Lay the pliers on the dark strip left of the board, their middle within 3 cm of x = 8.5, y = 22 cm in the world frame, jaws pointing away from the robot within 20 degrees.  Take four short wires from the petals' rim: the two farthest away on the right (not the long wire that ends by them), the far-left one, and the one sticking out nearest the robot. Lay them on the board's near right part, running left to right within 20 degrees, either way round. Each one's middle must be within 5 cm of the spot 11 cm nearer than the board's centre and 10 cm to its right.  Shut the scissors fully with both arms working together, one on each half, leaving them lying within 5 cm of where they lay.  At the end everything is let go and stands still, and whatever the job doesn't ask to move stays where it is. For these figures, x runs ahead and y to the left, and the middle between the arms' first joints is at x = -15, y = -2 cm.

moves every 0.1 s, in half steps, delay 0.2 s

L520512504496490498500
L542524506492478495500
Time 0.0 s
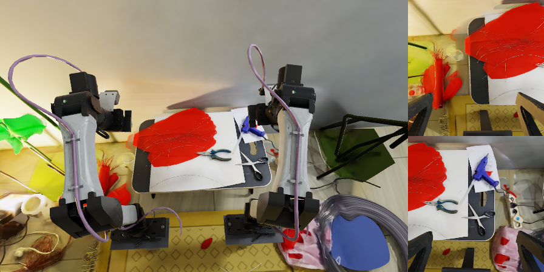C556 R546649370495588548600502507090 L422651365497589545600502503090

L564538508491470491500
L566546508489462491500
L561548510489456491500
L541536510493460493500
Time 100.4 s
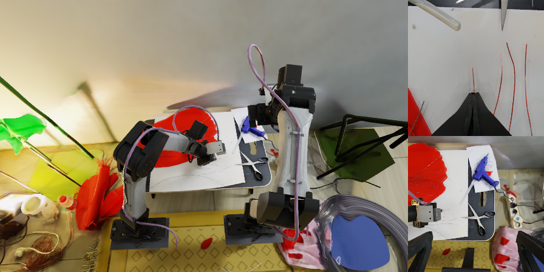C556 R546649370495588548600502507090 L506724370556582511514504401000

L497504486
L497502488
L497500492
L498500496
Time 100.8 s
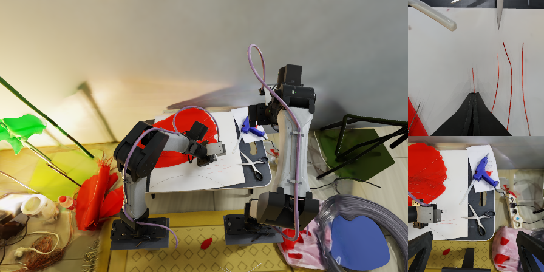C556 R546649370495588548600502507090 L506724369556582509512503401000

hold
hold
hold
R504508500498492502493 L498498500500500500514
R506516503496486502493 L498498500500500500511
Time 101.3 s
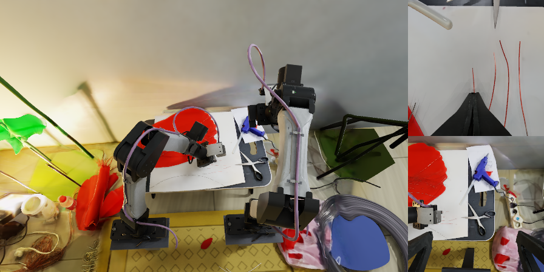C556 R546649370495588548600502507090 L506724369556582509511503401000

R510532505494476503489 L498474502500500500508
R509550507489468505493 L500448504
R509560507489462507489 L504440504498492500500
R507560511491458507493 L511434513498486498500
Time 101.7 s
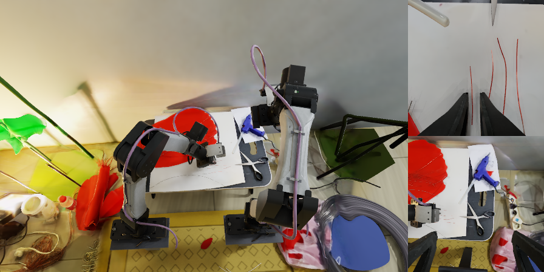C556 R549653370490589544599504516075 L505723367555584506511500401012

R505556511493456507490 L519440512490472501500
R505554511495456508493 L524448506482462504500
R505554511495456508489 L528452503477452508500
R505556509495458508492 L532454501477448508500
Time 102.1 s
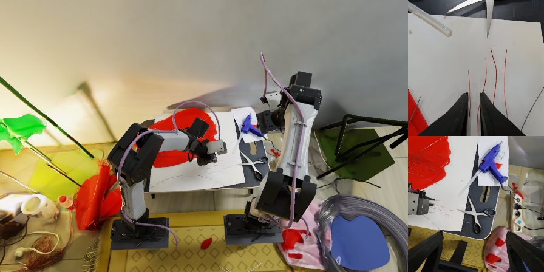C556 R551662372480591536594508532062 L508716366553584505520493402012

R503556506495458508489 L532458501477444510510
R504558504493458509493 L534462503475442510510
R504558502493458509490 L534466503475440510506
R504558502493458511493 L534474503475440510500
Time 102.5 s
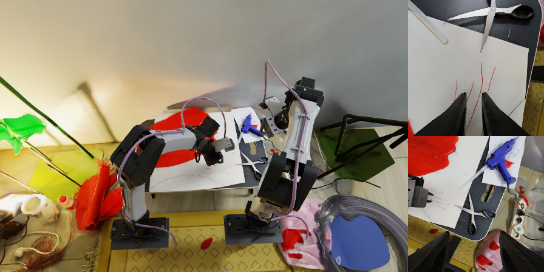C556 R553670373473592529588511547050 L514712363548587504537484409021

R502558500491458511489 L534486501473440512500
R502558498491458511493 L532496499471440513500
R502558496491458511489 L532504499471440513500
R503554494491460511493 L532506497470442515500
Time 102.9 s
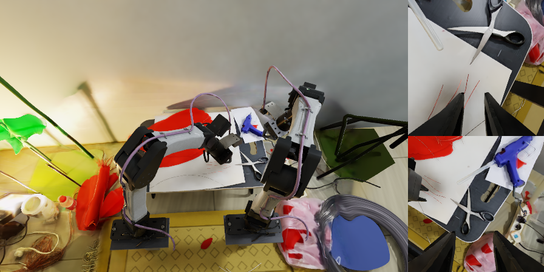C556 R556680375466592518576515564035 L522707360544590503560473425022

R503552494491460511489 L535506495473442514500
R502552496491462511493 L536506497473442514500
R504550496491462511495 L533506495473442514500
R507548495491462511500 L534508497473440514500
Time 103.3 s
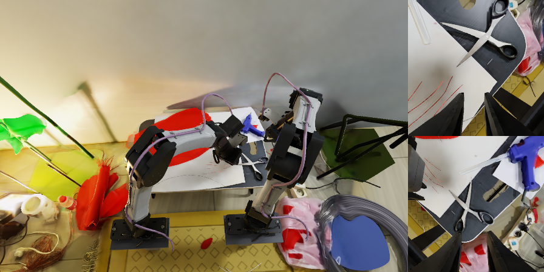C556 R557690376461592507562521575023 L529707357538592499577467445022

R509548493491462509500 L535510495472442516500
R509550491489462509500 L535514493472442516500
R509552489487462509500 L533516493472442516500
R509552487485460509500 L531518493470442515500
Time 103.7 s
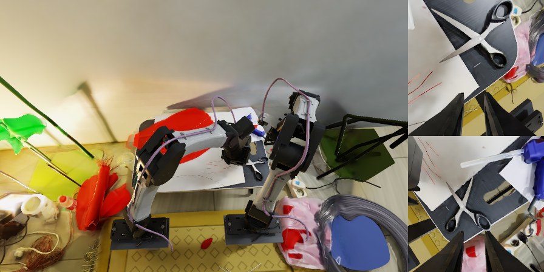C556 R558697377458591499549524584022 L536707355535594494588465467022

R508552483483460509500 L533520493470442515500
R506550480483460509500 L535522491471444513500
R502550478481460508500 L533526487471444513500
R500548476481460510500 L533528485469444513500
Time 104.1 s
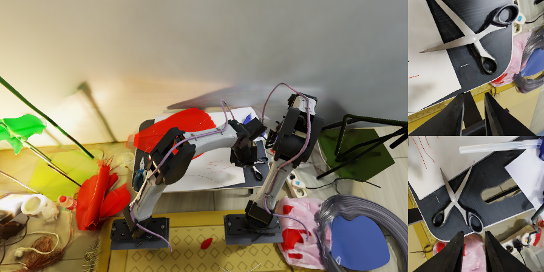C556 R561707379458590488534527590022 L542709353532594490594467494022

R496548474479462510500 L531530487469446513500
R493542471479462510500 L527532490471450513500
R489530471481468510500 L519528492477458512500
R489520471481474510500 L513528493479462512500
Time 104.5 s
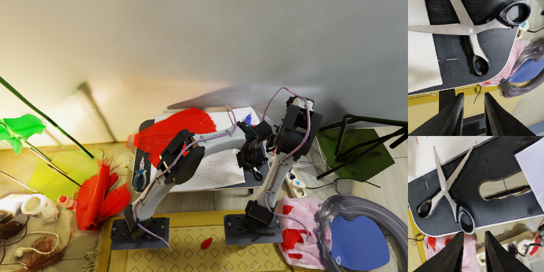C556 R564717379460589477517532593022 L548713351531594483594473522022

R489512471481478508500 L511528495483466511500
R487508471481482508500 L510528499485468509500
R485508468481482508500 L510528501485472509500
R483504468481486508500 L508524503489478507500
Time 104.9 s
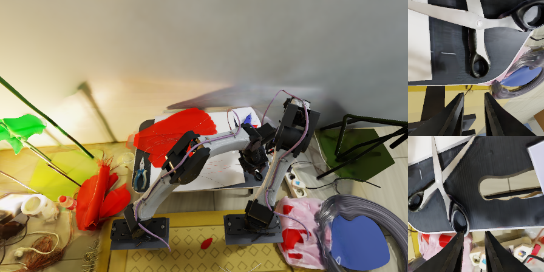C556 R564720379462588473509532594022 L550716349530593479591479535022

R485500468481490508500 L508524505489478505500
R485496468481492508500 L504524504487476507500
R485494468481494508500 L504528504487474507500
R483496468481494508500 L503526506489478507500
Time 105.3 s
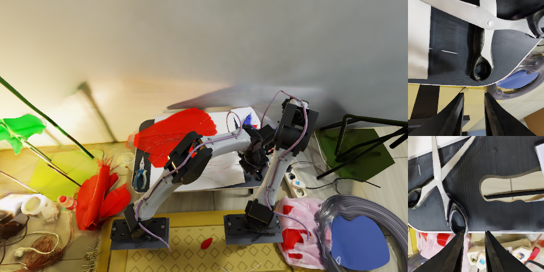C556 R564721379463588472506533594022 L551718349530592476587483545022

R483496468481496508500 L503520508493484505500
R485496470483496509500 L503514510498488504500
R488492477487498507500 L503510512500492502500
R493492485494498503500 L503512512500492502500
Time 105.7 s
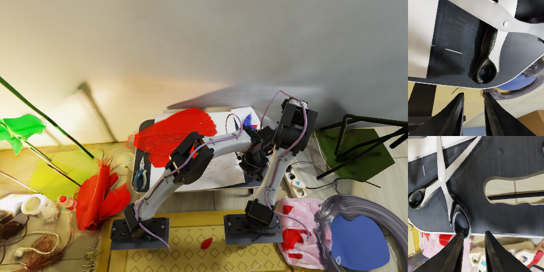C556 R563721377461586466503538592022 L551719348530592474585486550022

R497494494 L503510512500494502500
R498496498 L501510510
L499508508
L498504504
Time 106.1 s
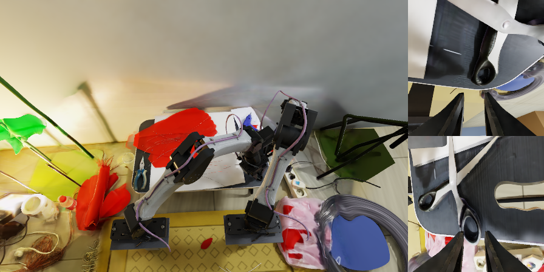C556 R562720375460584464502541591022 L552720348530592474584487552022

L498502504
L498502504
L498502504
L498502504
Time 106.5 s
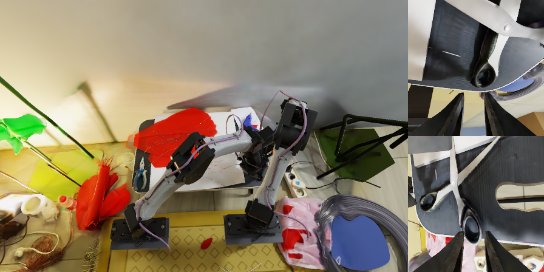C556 R562720375460584463502541591022 L552720349530592475584487552022

L498502504
L498502504
L498502504
hold
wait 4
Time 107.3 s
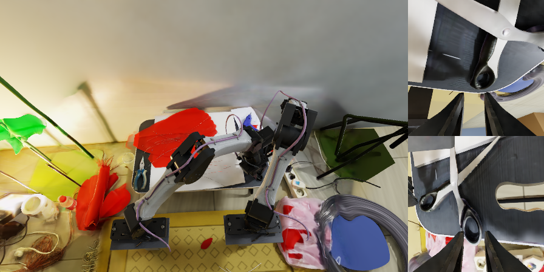C556 R562720375460584463502541591022 L551721349530592475584487553022

R500504500 L502506500500498500500
R498510500500498500500 L504510504
R500514502 L504516504
R500516504 L502518502
R502520502 L502514502
R502524500 L502512502
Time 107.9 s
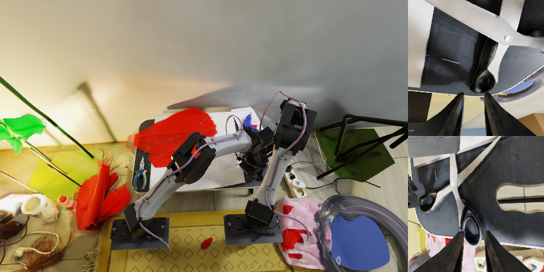C556 R562721375460584463502540591022 L552723349530592475584487553022

R500526498 L500516500
R500530498 L498520498
R500532498 L494524497
R500534498 L492526495
